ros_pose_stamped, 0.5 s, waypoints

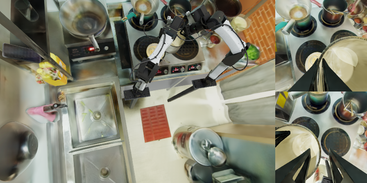R 324 -65 629, 45 16 -88, 34 -94 1, 48. L 338 60 594, 59 -21 -78, -34 -94 0, 11. Camera -212 437 1382, 21 -14 -97, -18 -98 10
right_pose: {position: {x: 0.3239, y: -0.0653, z: 0.6292}, orientation: {x: -0.955, y: -0.167, z: -0.242, w: 0.039}}
right_gripper: {position: 0.0475}
left_pose: {position: {x: 0.3384, y: 0.0596, z: 0.5939}, orientation: {x: 0.929, y: -0.162, z: 0.326, w: 0.059}}
left_gripper: {position: 0.0109}

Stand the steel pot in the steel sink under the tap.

right_pose: {position: {x: 0.2834, y: -0.1040, z: 0.6362}, orientation: {x: -0.960, y: -0.116, z: -0.248, w: 0.068}}
right_gripper: {position: 0.0486}
left_pose: {position: {x: 0.3300, y: 0.1035, z: 0.6045}, orientation: {x: 0.934, y: -0.125, z: 0.331, w: 0.042}}
left_gripper: {position: 0.0000}
